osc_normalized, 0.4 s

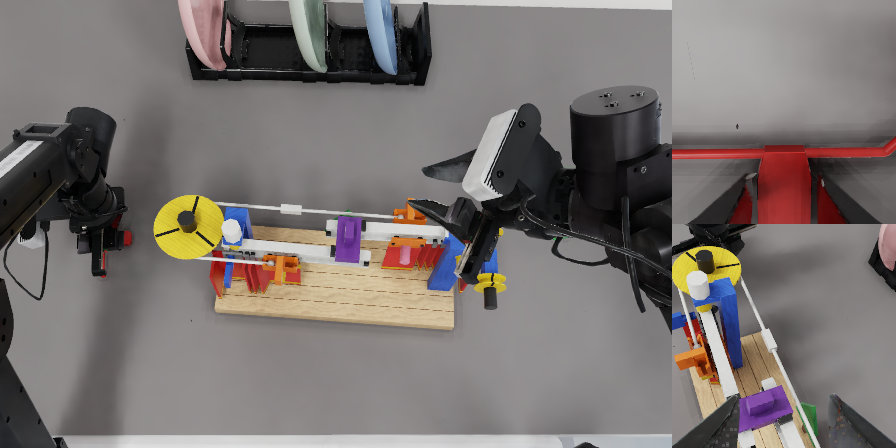R 274 -104 334, 39 72 -57, 90 -44 4, 36. L 354 300 15, 2 6 -100, 99 14 3, 25. Camera -5 9 853, 42 -4 -91, 0 -100 4

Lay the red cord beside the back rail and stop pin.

[0.000, 0.000, 0.000, 0.000, 0.000, 0.000, 0.16, -0.004, 0.002, 0.056, -0.002, 0.001, 0.000, 1.00]
